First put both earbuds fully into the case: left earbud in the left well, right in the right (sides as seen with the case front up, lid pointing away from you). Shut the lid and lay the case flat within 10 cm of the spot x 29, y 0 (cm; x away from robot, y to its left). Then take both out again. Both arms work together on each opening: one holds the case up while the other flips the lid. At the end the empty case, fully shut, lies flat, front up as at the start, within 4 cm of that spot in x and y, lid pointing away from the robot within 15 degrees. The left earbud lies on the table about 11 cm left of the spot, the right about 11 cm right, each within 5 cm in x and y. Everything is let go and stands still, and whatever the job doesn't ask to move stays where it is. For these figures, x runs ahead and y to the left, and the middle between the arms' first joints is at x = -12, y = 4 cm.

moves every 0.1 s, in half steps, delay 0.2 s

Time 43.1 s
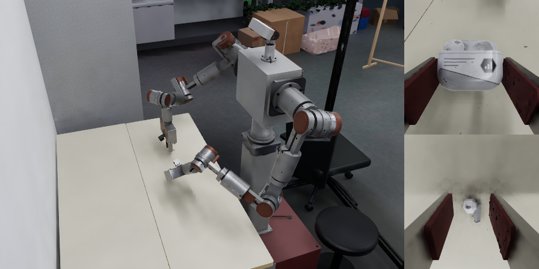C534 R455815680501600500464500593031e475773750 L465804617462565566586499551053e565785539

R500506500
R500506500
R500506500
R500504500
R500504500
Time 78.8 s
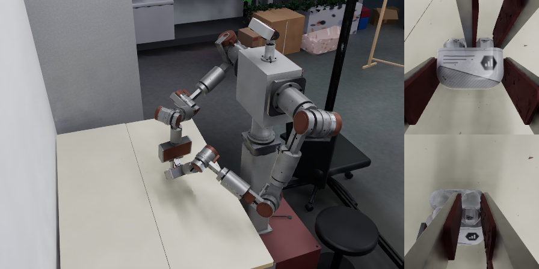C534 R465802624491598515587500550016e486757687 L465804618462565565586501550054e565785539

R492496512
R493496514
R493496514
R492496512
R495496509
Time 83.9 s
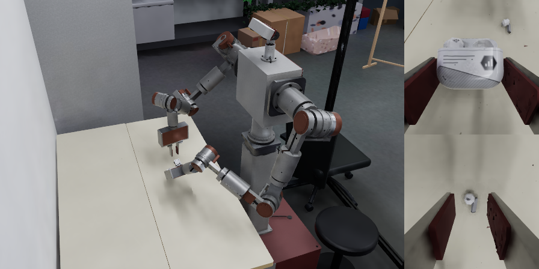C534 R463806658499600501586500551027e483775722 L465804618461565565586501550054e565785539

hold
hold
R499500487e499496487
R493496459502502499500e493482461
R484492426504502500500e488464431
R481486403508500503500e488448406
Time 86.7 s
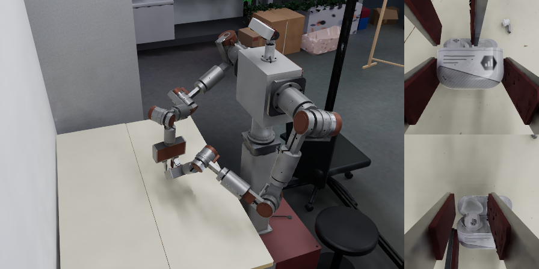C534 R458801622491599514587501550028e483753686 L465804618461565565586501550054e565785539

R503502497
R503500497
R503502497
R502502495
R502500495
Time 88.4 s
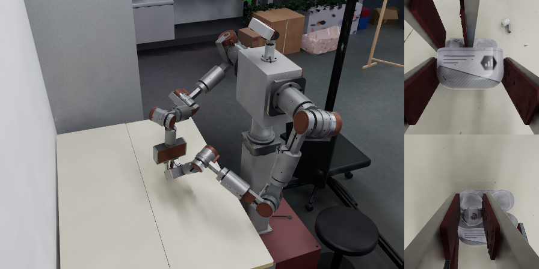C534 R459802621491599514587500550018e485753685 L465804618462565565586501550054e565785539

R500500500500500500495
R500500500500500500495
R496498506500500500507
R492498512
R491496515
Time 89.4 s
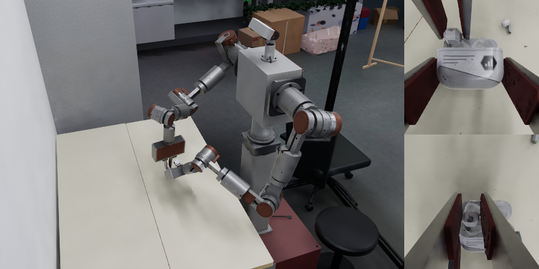C534 R457801624491599514587501550015e483754687 L465804618461565565586500551054e565785539

R493480514
R500500500
R500500500500500500507
R498496505
hold
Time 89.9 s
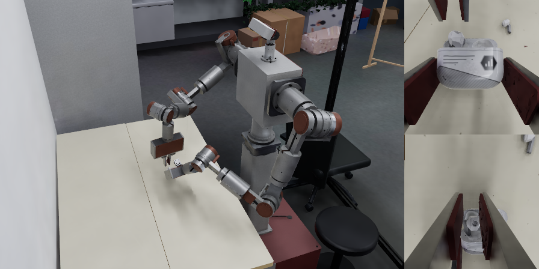C534 R456798626491599514587501549013e482754688 L465804618461565565586500551054e565785539

R500500500500500500507
hold
hold
R500500500500500500507
R502502499499498498514
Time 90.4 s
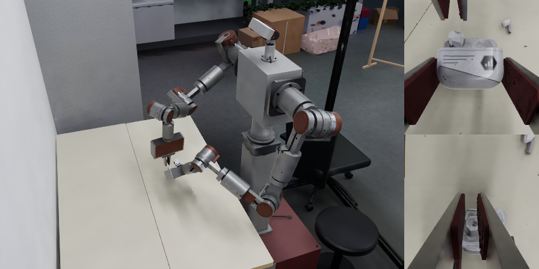C534 R456798626491599514587501549010e482754688 L465804618461565565586500551054e565785539

R500504500498496496514
R499504498496496495500
R499506498496494495500
R500506500498494495500
R502504499498496495505
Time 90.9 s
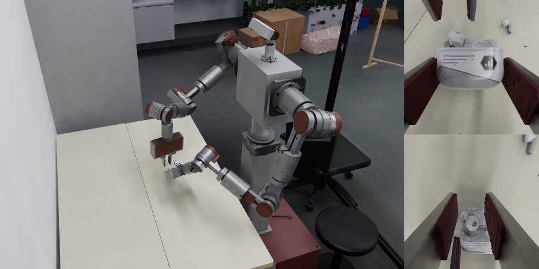C534 R456799626493599512586500552023e481754689 L465804618461565565586500551054e565785539

R501504497496496495505
R499506498496494495500
R500506500496494495500
R500504500
hold
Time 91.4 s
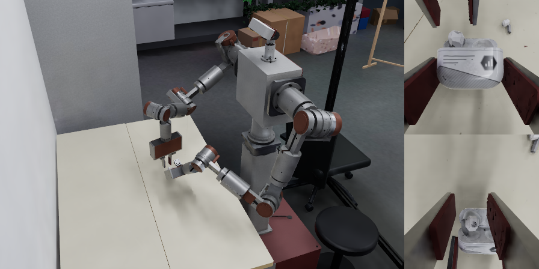C534 R456800626497600509583498556027e481755690 L465804618461565565586500551054e565785539

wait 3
R503502497502498499500
R504504494
R504504494503496501500
R502504495
R502504495503498501500
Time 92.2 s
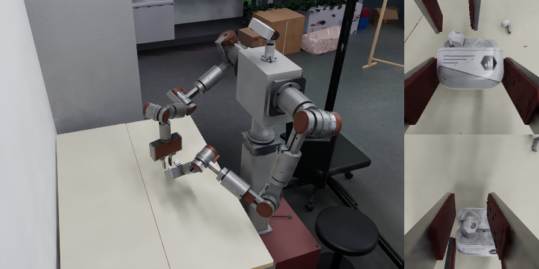C534 R456801626498600509582497557027e481755690 L465804618461565565586500551054e565785539

R502502495
R503502497501498502500
R503502497
R503502497
R502502495
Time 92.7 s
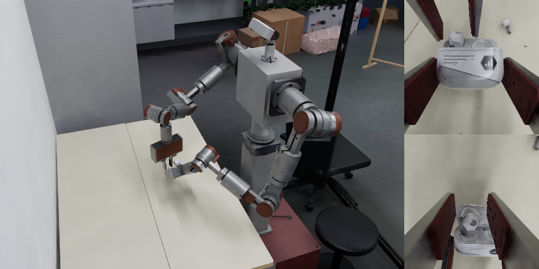C534 R457802624497599510581496559027e482755689 L465804618461565565586500551054e565785539

R502502495
R503500497
R503500497
R502502495
R502502495
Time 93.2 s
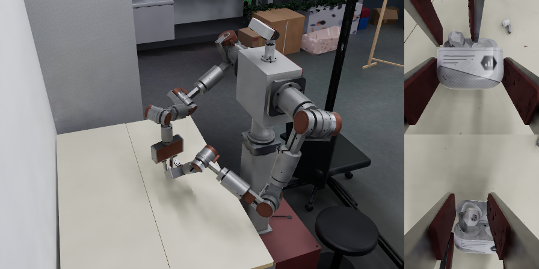C534 R458802623497599510580497559027e482755688 L465804618461565565586500551054e565785539

R503502497
Re512502492
Re510502493
hold
hold
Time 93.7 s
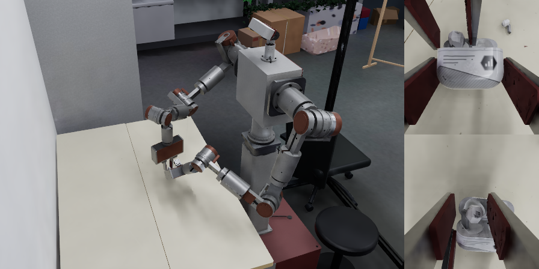C534 R458802622496599510580497559027e483755687 L465804618461565565586500551054e565785539

hold
R499500498500500500495
R500500500500500500495
R500500500500500500492
R500500500500500500492
R500498500500500500492
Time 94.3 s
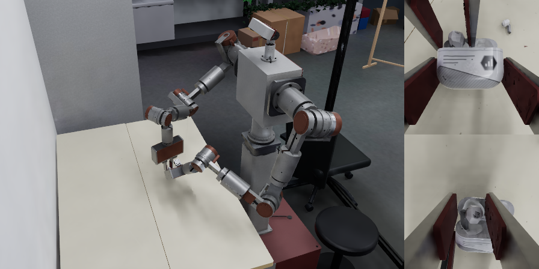C534 R458802622496599510581497559022e484755687 L465804618461565565586500551054e565785539

R500500500500500500492
R500500500500500500495
R500500500500500500495
R500500500500500500506
hold
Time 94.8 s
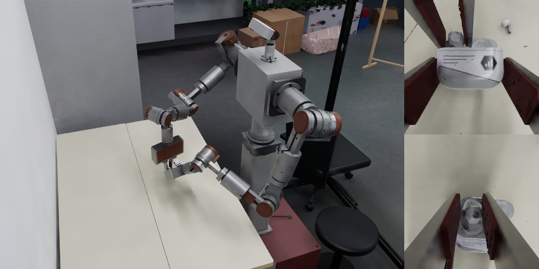C534 R458802622496599510581497559018e484755687 L465804618461565565586500551054e565785539

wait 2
R499500503
R495500504
R494498507
R495498509
R495498509
R494498511
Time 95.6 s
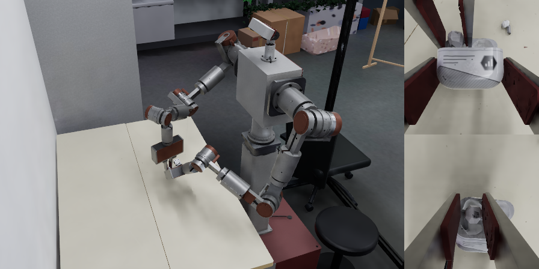C534 R458802623497599510580497560018e483755688 L465803618461565566586501550054e565785539

R492498512
R492496512
R493496510
R495492509
R494486511
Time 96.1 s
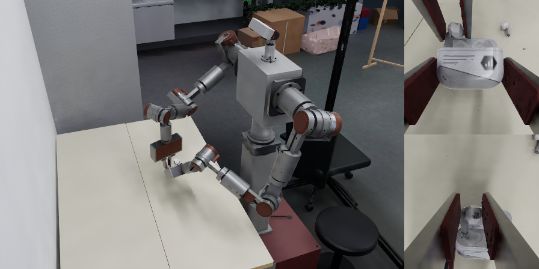C534 R456801625496599510580497559018e482755689 L465803618461565566586500550054e565785539

R495480509
R498478505
R499486503
R498496501
hold
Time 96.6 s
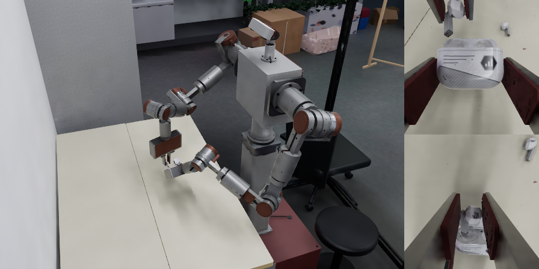C534 R455798627496599510580497559018e481755690 L465803618461565566586500550054e565785539

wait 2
L507506477e511502486
L526514422504498498490e540504449
L546516365e572500412
L556508338504500500490e586492395
L557496354503500503490e582484404
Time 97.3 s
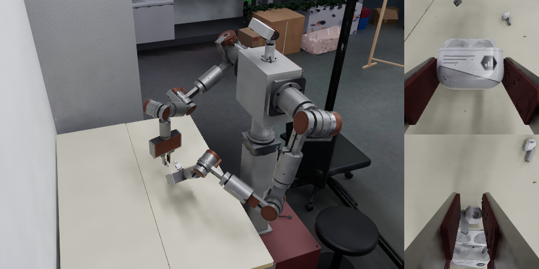C534 R455797628496599510581497559018e481755690 L469804607461564567586500551054e570785533

L540490403e557486437
L518496461e523492474
L504500494
hold
hold
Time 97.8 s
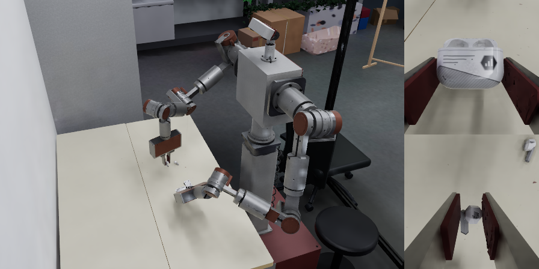C534 R455797628496599510581497559018e482756690 L478804582460562567586500551054e584782516

hold
R530528473495504498500e524516494
R601586413479512492500e578552482
R663618371467516484500e621574476
R646590395473514484500e604556482
R572536454490506492500e549522491
R516506491
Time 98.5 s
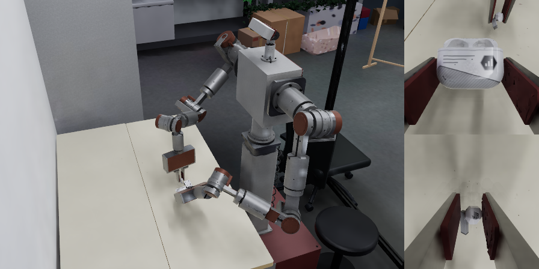C534 R477813610504600494585500552018e495764687 L478804582460562567586500551054e584782516

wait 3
R500508500
R500516500
R500514500
R500510500e483500512
R500506500e479498512
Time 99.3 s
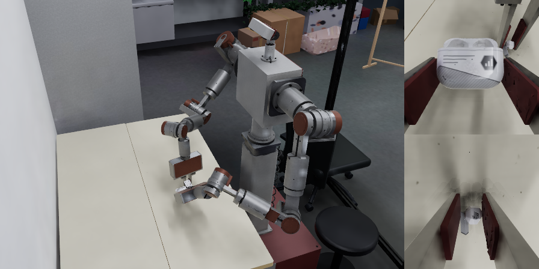C534 R482817606506599491586500550018e501766686 L478804582460562567586500551054e584782516

R498504501
R500504500
hold
R500502500500500500514e488498508
R500500500500500500509e488498508
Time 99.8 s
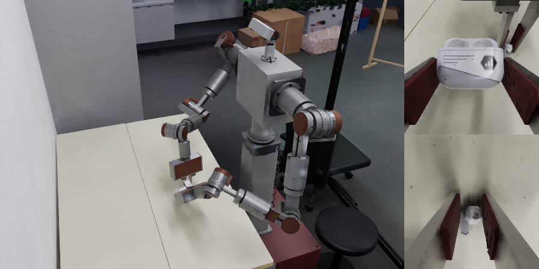C534 R482819606505599491586500551018e498766688 L478804582460562567586500551054e584782516

hold
hold
hold
hold
hold
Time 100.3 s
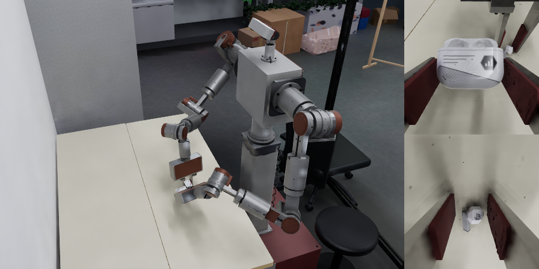C534 R482819606505599491586500551028e497766688 L478804582460562567586500551054e584782516

R500488500
R498476501
R500472500
R500480500
R500480500e481490502
R500474500e478488501
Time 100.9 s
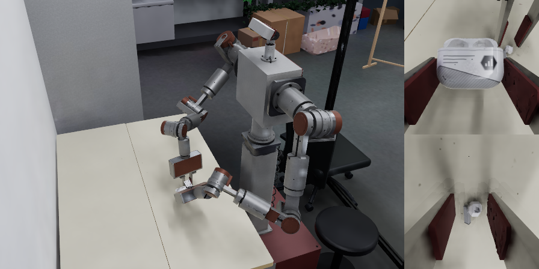C534 R482816606505600492586500551028e496765688 L478804582460562567586500551054e584782516

R497470499
R500472500
R500472500
R500474500
R499484498
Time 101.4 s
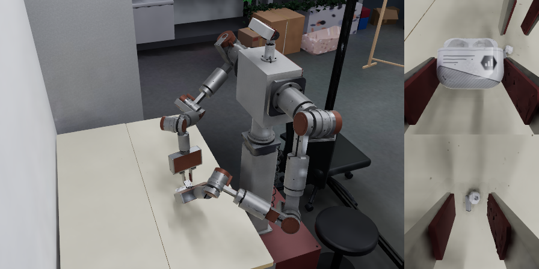C534 R482809606505600492586500550028e493762687 L478804582460562567586500551054e584782516

R499496498
hold
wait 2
R487490486495500498500e492490497
R456468452487500491500e477464482
R433450429481500487500e465440472
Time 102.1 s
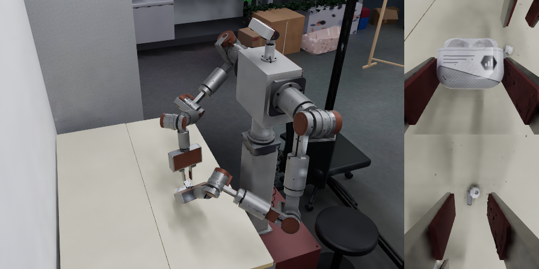C534 R481806606505599491586500550028e491760686 L478804582460562567586500551054e584782516

R446454439482502490500e470448478
R477476473491502495500e487476491
R496494495
hold
hold
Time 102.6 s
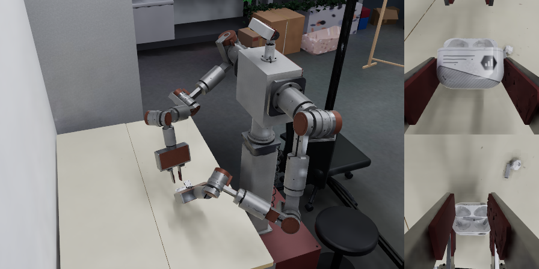C534 R470797594512597479587500550028e486752682 L478804582460562567586500551054e584782516

hold
R501512497494498496495
R504522494486498493495
R503526497486500493492
R503526501482500490492
R500528504478500486492
R496526506481502487492
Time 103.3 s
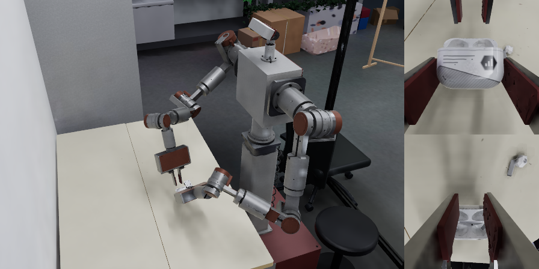C534 R472802593517594471586500551019e487757686 L478804582460562567586500551054e584782516

R500526500478502486493
R505528496473500484495
R504522498481502487495e501528537
R506518493482502489495e501522532
R508518488479500488500
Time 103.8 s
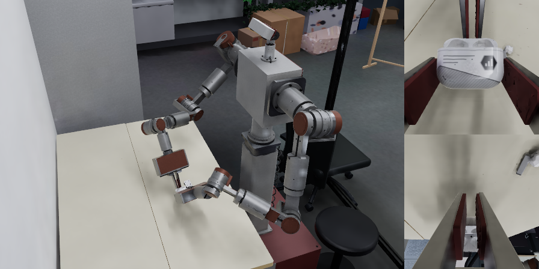C534 R472808593529583452586500551005e490767696 L478804582460562567586500551054e584782516

R507516492484500490500
R508508488490502493500
R509506485494502496500
R510504484497500497500
R507496490502500499500e487492499
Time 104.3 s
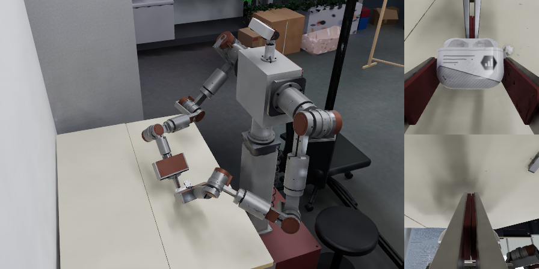C534 R474811590534573441586500550000e492771701 L478804582460562567586500551054e584782516

R502488495506500504500e480488500
R496484502512498508500
R497484503518500511500
R496482502522500514500
R498482501522498514500
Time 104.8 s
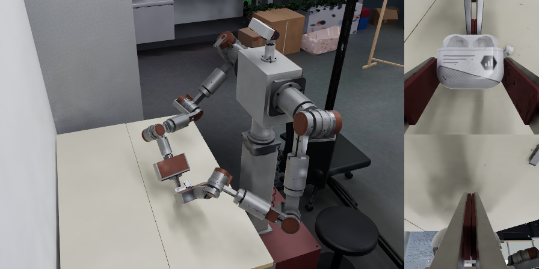C534 R474810589533578446586499550000e489768698 L478804581460562567586500551054e584782516

R500480500522498514500
R499480498524500515500
R501482497524500515500
R503482497522498514500
R501490497512498508500
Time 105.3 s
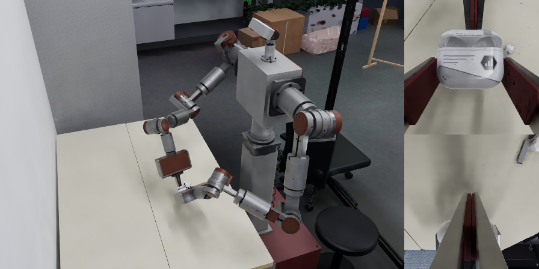C534 R474805589522591464586499550000e486759690 L478804581460563567586500551054e584782515

R501496497
hold
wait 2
R492496510e494502507
R470486544499502498500e478512534
R443474592500504496500e457526570
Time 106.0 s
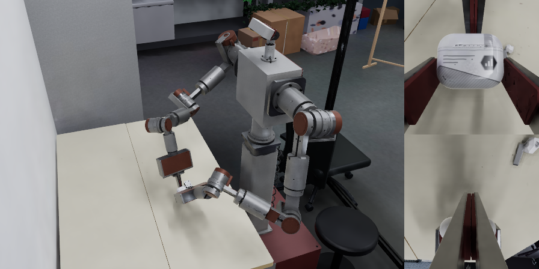C534 R474803589517594472586500551000e484755687 L478804581460562567586500551054e584782515

R422468638e444532600
R416464674e442536625
R424466697503502503500e449536639
R440470703508502507500e460528639
R456476689510500508500e471520630
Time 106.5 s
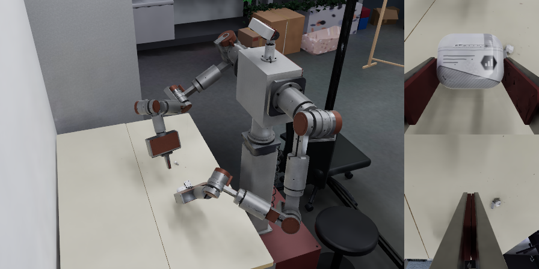C534 R458795621518594472587498550000e474761707 L478804581460562567586500551054e584782515

R473484655510500507500e482512605
R486492596507500506500e492508565
R495498537e498504525
R499500507
hold
